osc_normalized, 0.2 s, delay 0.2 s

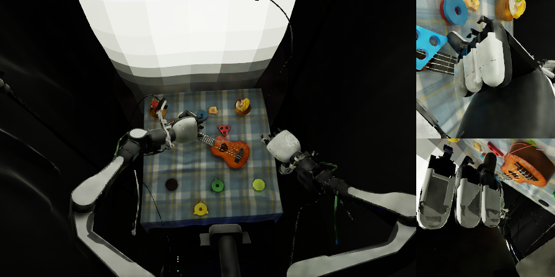R 403 -220 67, 2 42 -91, -87 -44 -22, 93, tips 37 135 71, 40 13 87, 26 79 3, 39 82 -12, 57 74 -22. L 558 99 42, 46 -2 -89, 5 -100 5, 46, tips 22 -108 82, 23 -40 88, 19 -76 14, 35 -76 4, 52 -75 -7. Camera 71 33 1095, 37 -2 -93, -6 -100 -1

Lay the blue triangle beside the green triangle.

[0.000, 0.000, 0.000, 0.000, 0.000, 0.000, -1.00, 0.000, 0.000, 0.000, 0.000, 0.000, 0.000, 0.000, 0.000, 0.000, 0.000, 0.000, 0.000, 0.000, 0.000, 0.000, -0.003, 0.004, 0.001, 0.000, -0.001, 0.011, 0.17, 0.000, 0.000, 0.000, 0.000, 0.000, 0.000, 0.000, 0.000, 0.000, 0.000, 0.000, 0.000, 0.000, 0.000, 0.000]
